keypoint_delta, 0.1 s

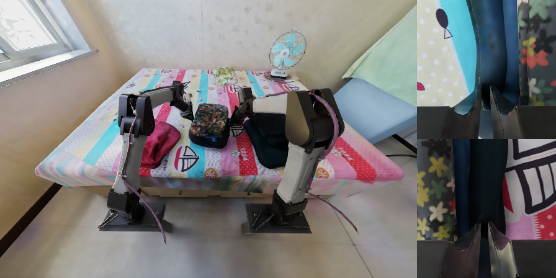R 138 481 553, -20 78 59, 88 41 -25, 9. L -106 493 625, 46 80 39, 89 -41 -21, 10. Camera 567, 0 75 67, 100 0 0

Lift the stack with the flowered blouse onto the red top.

R502494504508500504493493508 L498484502497498507515490504
